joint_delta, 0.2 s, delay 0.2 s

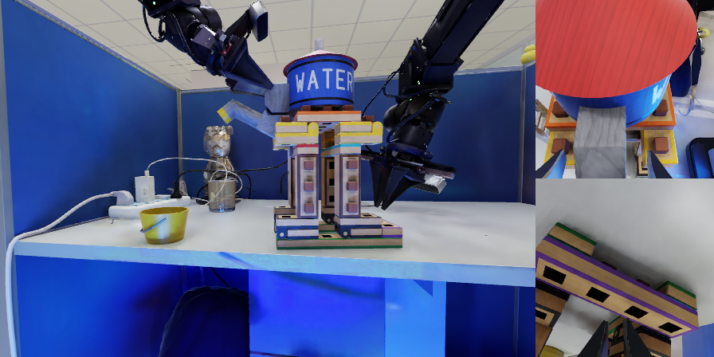R joints 2 114 87 -61 -25 60, 381 -220 63, -1 42 -91, -86 -47 -21, 9. L joints -27 113 113 -55 47 48, 375 -19 262, 1 -83 -56, -100 -1 0, 49. Camera -54 -23 124, 100 1 -4, 1 -100 -1

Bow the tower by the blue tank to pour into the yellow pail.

R507506482531500509499 L490510489528485482499
